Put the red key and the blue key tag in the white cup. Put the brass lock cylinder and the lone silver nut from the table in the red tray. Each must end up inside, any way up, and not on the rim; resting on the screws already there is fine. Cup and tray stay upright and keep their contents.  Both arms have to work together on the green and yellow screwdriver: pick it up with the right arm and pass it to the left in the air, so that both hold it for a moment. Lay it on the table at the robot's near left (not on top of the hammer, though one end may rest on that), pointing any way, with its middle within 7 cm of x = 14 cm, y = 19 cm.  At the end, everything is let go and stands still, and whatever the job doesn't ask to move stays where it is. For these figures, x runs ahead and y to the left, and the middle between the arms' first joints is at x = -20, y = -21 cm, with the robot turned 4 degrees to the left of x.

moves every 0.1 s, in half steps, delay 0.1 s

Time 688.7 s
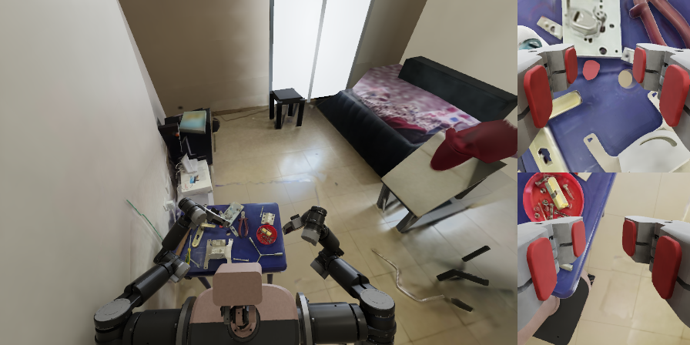C549 R541773383485594531592501539048e578729334 L442793406522593530582499443068e400728328

hold
hold
hold
hold
L500500500500500500505
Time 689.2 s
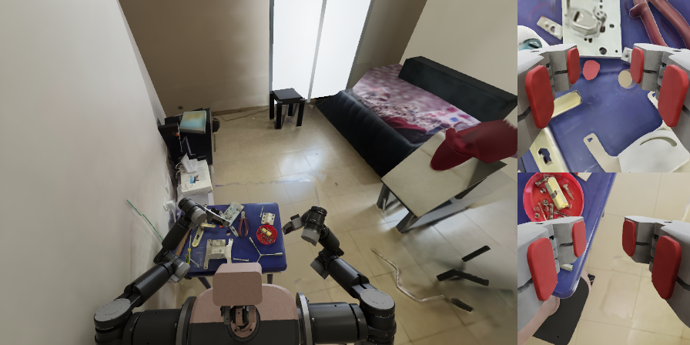C549 R541773383485594531592501539043e578729334 L442793406522593530582499443069e400728328

R500500500500500500505
hold
L500500500500500500507
R500500500500500500505
hold
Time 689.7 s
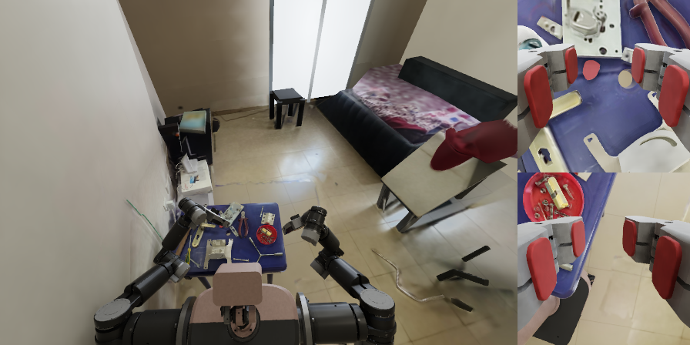C549 R541773383485594531592501539048e578729334 L442793406522593530582499443062e400728328

L499500498500500500507
hold
hold
L500500500500500500506
hold
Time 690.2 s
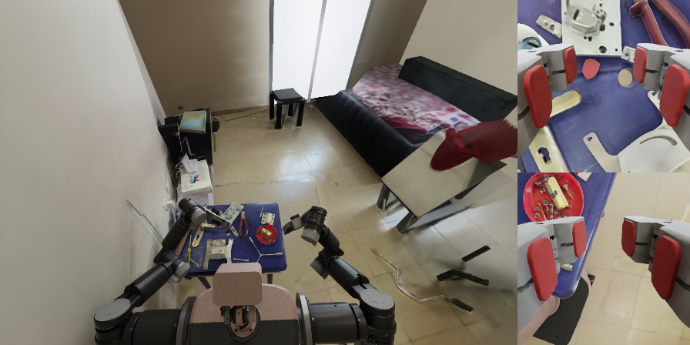C549 R541773383485594531592501539045e578729334 L442793406522593530582499443066e400729328

hold
hold
hold
R500500500500500500505
hold
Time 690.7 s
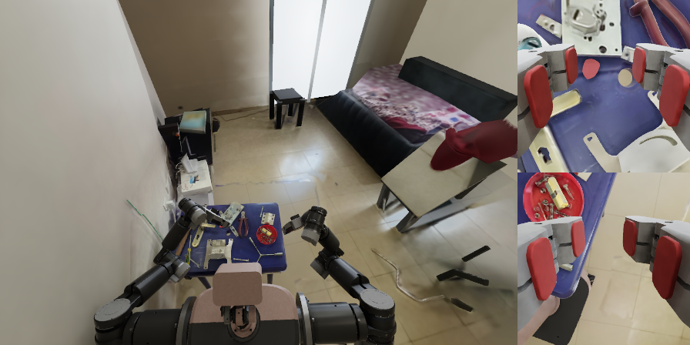C549 R541773383485594531592501539048e578729334 L442793406522593530582499443068e400729328

hold
hold
hold
hold
hold
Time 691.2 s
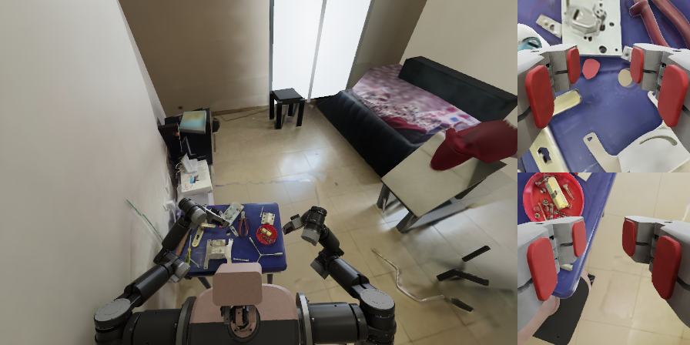C549 R541773383485594531592501539042e578729334 L442793406522593530582499443068e400729328

R500500500500500500506
hold
L501500502500500500507
hold
hold
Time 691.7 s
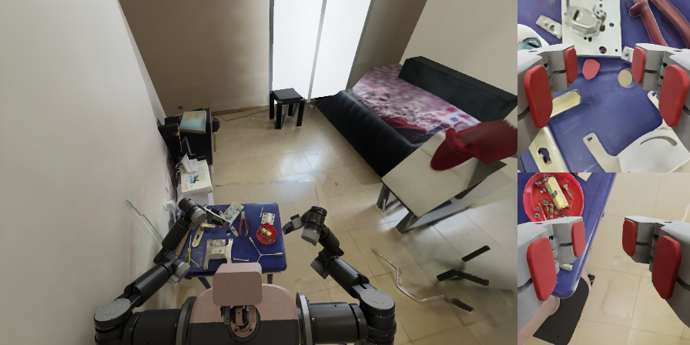C549 R541773383485594531592501539049e578729334 L442793406522593530582499443062e400729328

L500500500500500500507
hold
hold
L500500500500500500506
hold
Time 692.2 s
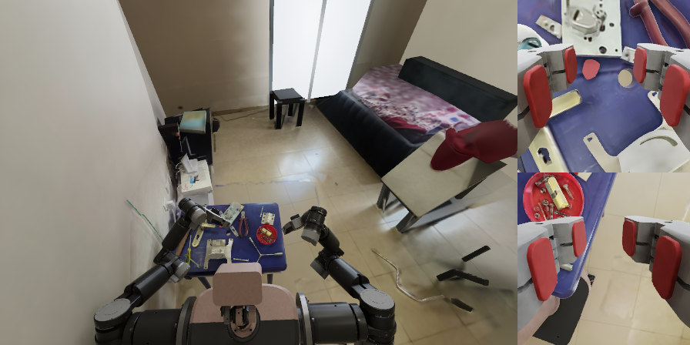C549 R541773383485594531592501539043e578729334 L442793406522593530582499443064e400729328

R500500500500500500505
hold
hold
R500500500500500500505
hold
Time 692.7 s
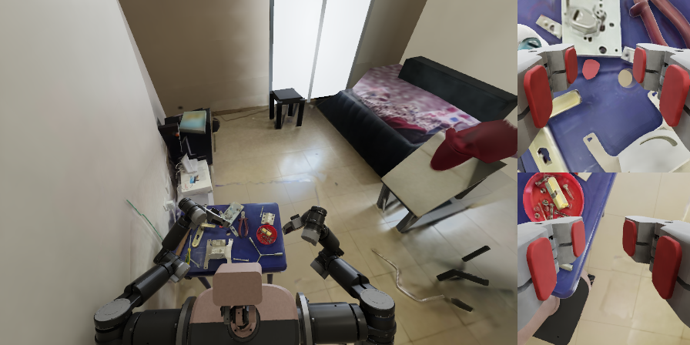C549 R541773383485594531592501539048e578729334 L442793406522593530582499443069e400729328

hold
hold
hold
hold
L500500500500500500506
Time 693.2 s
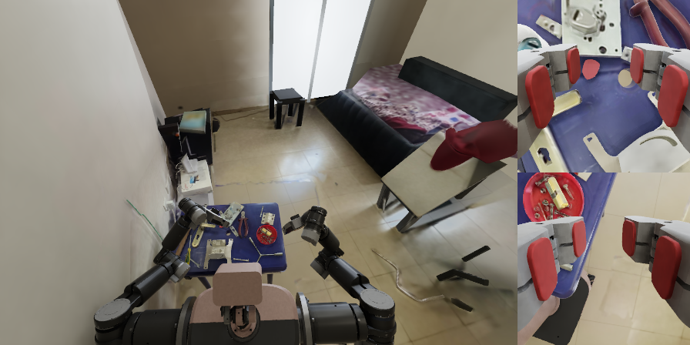C549 R541773383485594531592501539043e578729334 L442793406522593530582499443069e400729328

R500500500500500500505
hold
L500514506503516497460
L500530513508530493460
L495546510506526494493
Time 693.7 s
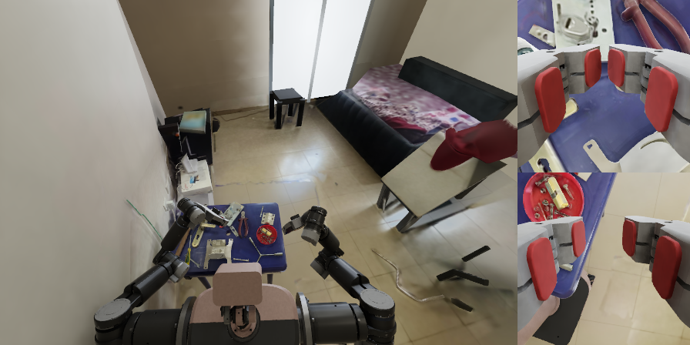C549 R541773383485594531592501539048e578729334 L443796407528591530575499434027e398730327

L495552506506520494485
L494546502503510497500
L493542498501504498500
L496522499
L499508496
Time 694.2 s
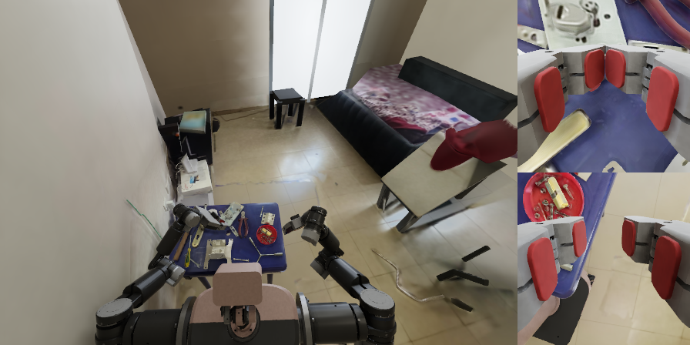C549 R541773383485594531592501539044e578729334 L443806408534589530568498427009e392737325

R500500500500500500505
hold
hold
R500500500500500500505
hold
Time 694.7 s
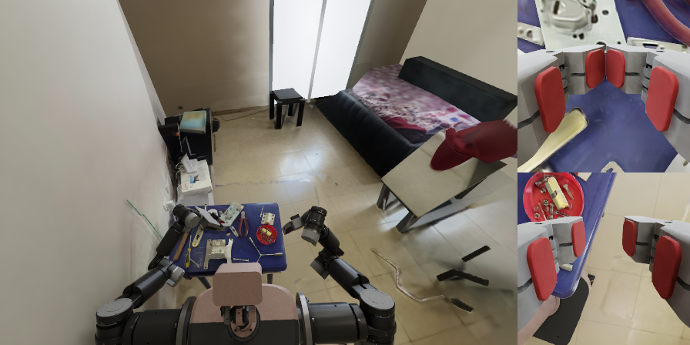C549 R541773383485594531592501539048e578729334 L443806408535589530568498427010e392737324

hold
hold
hold
hold
hold
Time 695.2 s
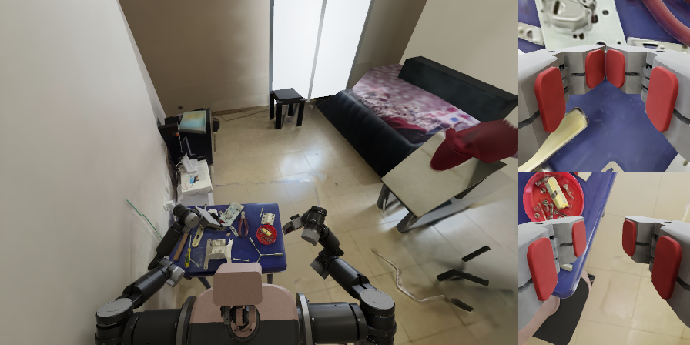C549 R541773383485594531592501539042e578729334 L443806408535589530568498427010e392737324

R500500500500500500506
hold
hold
hold
hold
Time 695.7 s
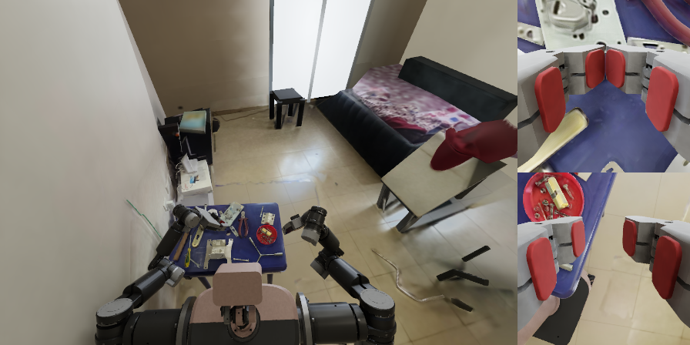C549 R541773383485594531592501539048e578729334 L443806408535589530568498427010e392737324

hold
hold
hold
hold
hold
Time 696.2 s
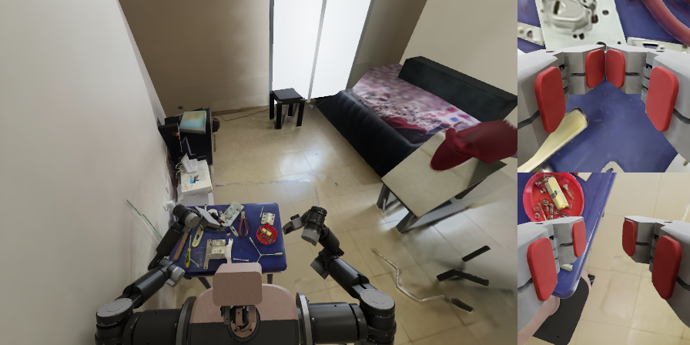C549 R541773383485594531592501539042e578729334 L443806408535589530568498427010e392737324

R500500500500500500506
hold
hold
hold
hold
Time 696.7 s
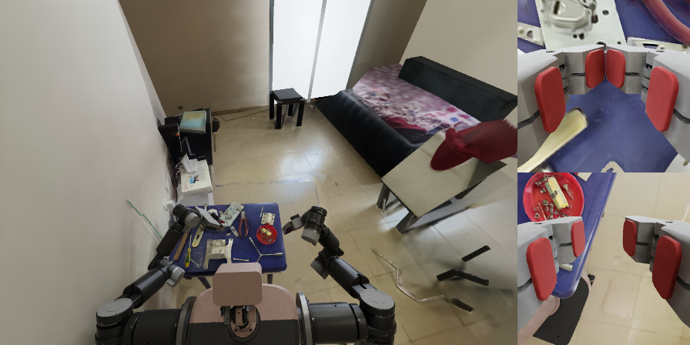C549 R541773383485594531592501539049e578729334 L443806408535589530568498427010e392737324

hold
hold
hold
hold
hold
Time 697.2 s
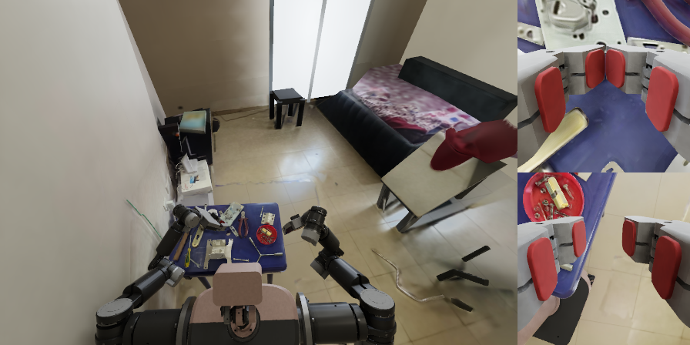C549 R541773383485594531592501539043e578729334 L443806408535589530568498427010e392737324

R499500498500500500505
hold
hold
hold
hold
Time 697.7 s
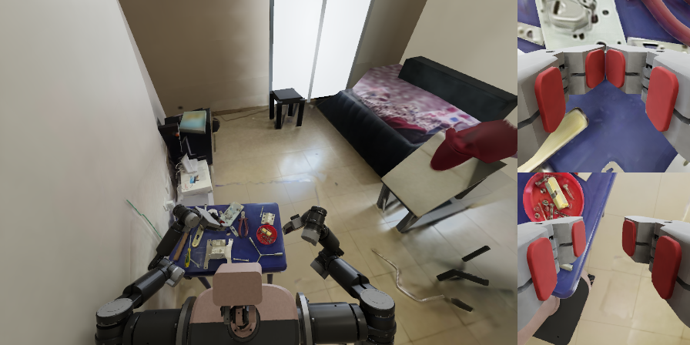C549 R541773383485594531592501539048e578729334 L443806408535589530568498427010e392737324

hold
hold
R500500500500500500505
hold
hold
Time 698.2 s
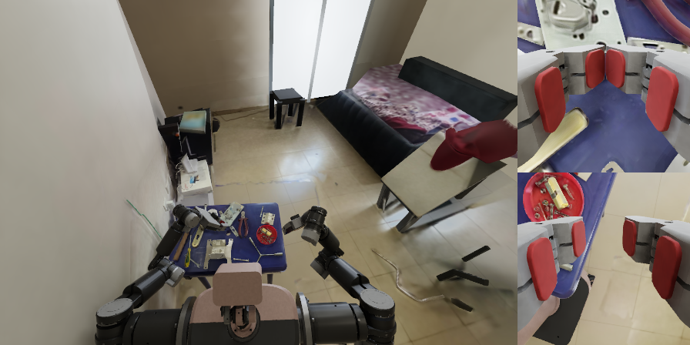C549 R541772383485594531592501539043e578729334 L443806408535589530568498427010e392737324

R500500500500500500505
hold
hold
hold
hold
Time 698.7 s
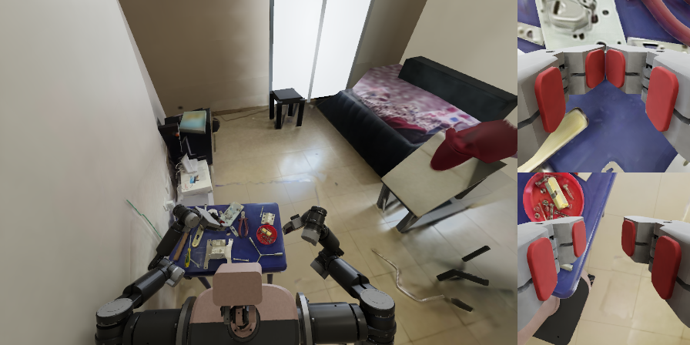C549 R541772383485594531592501539048e578729334 L443806408535589530568498427010e392737324

hold
hold
R500500500500500500505
hold
L499500502
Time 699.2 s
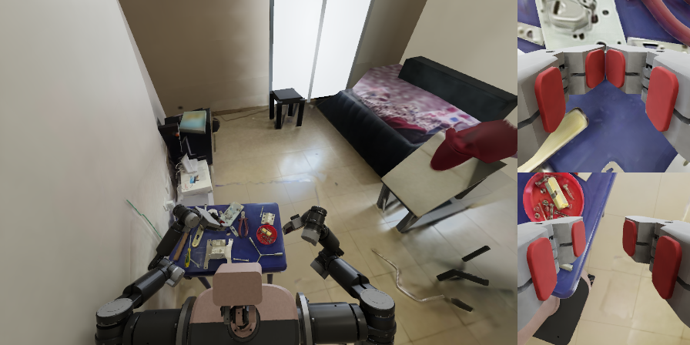C549 R541772383485594531592501539042e578729334 L443806408535589530568498427010e392737324

L497502503
L497502503
L497502503
L496500501
R501500502500500500505 L498502501
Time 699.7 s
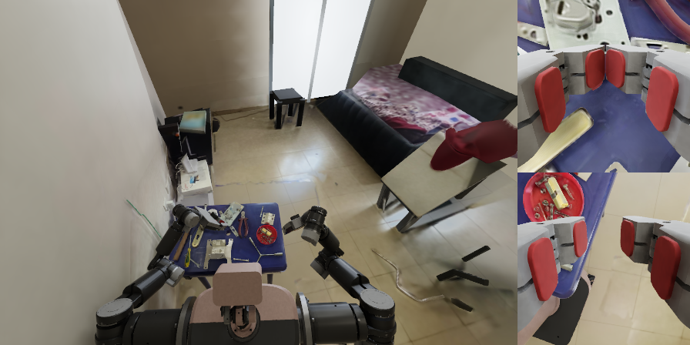C549 R541772383485594531592501539048e578729334 L442806409534589530568499427010e391737324

L500504500
L500504500
R500500500500500500505 L500504500
L500504500
L500504500
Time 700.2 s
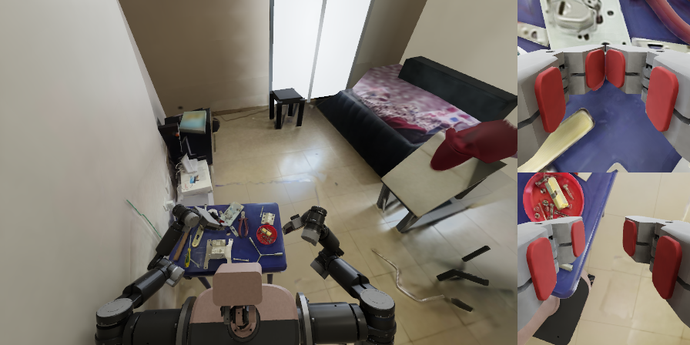C549 R541772383485594531592501539046e578729334 L442806409535589530568499427010e391737324

hold
L498504501
L498504501
L499504498
R500500500500500500505
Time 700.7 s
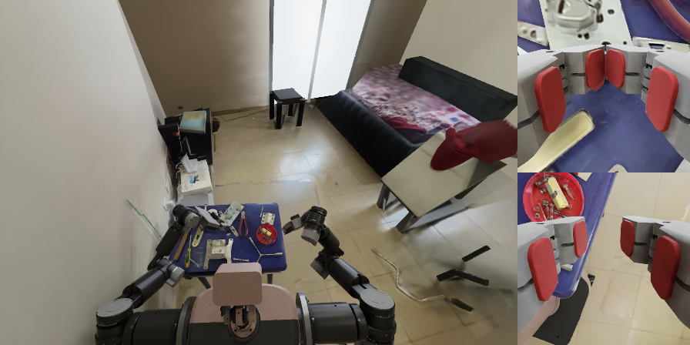C549 R541772383485594531592501539048e578729334 L442807409535589530568498427010e391737324

L500504500
hold
L500504500
L499504498
L500500500
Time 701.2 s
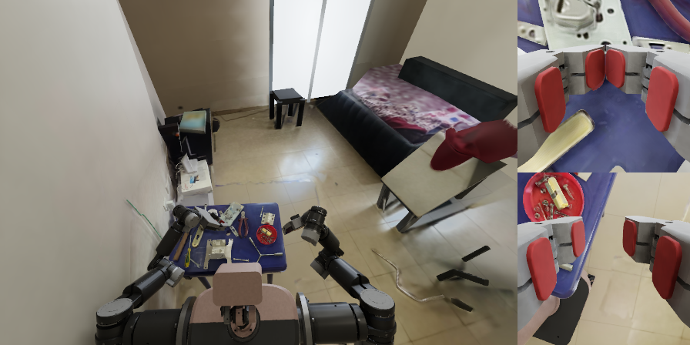C549 R541772383485594531592501539046e578729334 L442807409535589530568498427010e391737324

hold
R500500500500500500506 L499500498
hold
hold
hold
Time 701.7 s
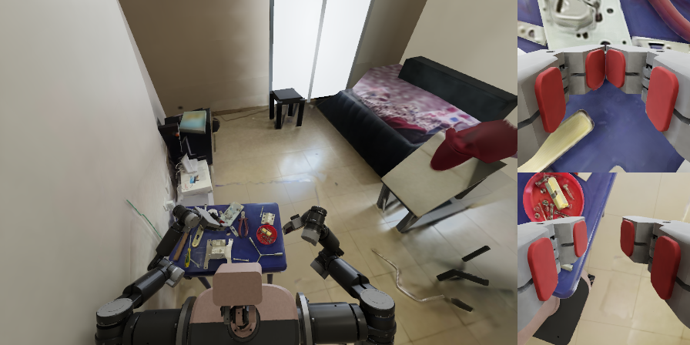C549 R541772383485594531592501539045e578729334 L442807409535589530568498426010e391738324

hold
hold
hold
hold
hold
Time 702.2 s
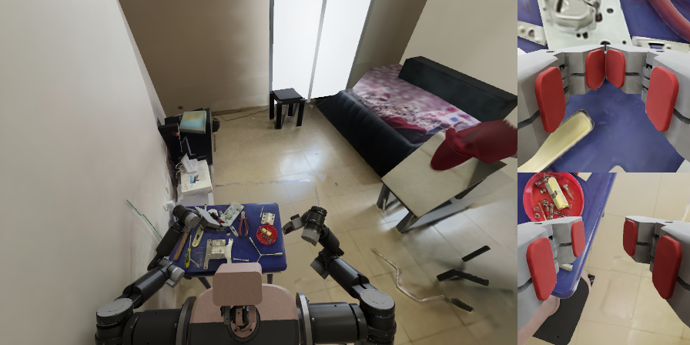C549 R541772383485594531592501539047e578729334 L442807409535589530568498426010e391738324

hold
R500500500500500500505
hold
hold
hold
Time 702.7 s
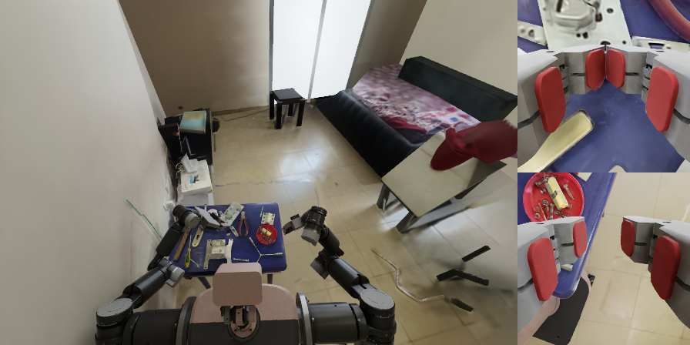C549 R541772383485594531592501539046e578729334 L442807409535589530568498426010e391738324

hold
hold
hold
hold
hold
